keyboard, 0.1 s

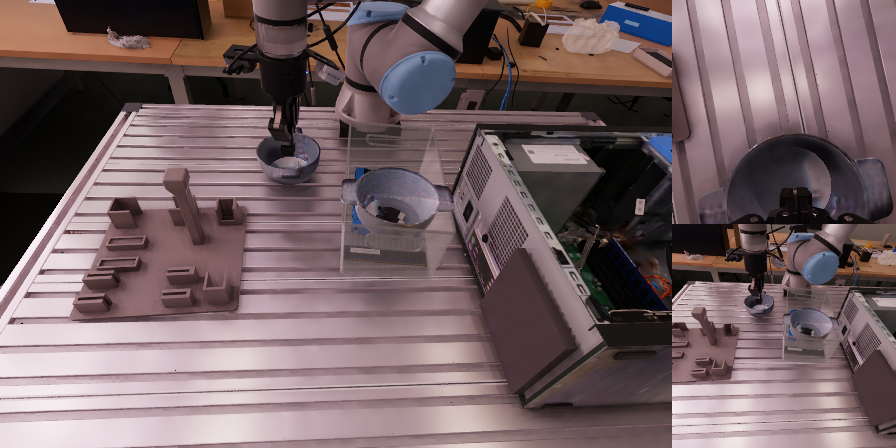R -70 402 572, 0 100 -1, 16 1 99, 6. Camera 466, 4 73 68, 100 -5 0

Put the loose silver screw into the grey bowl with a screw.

> f10 x6
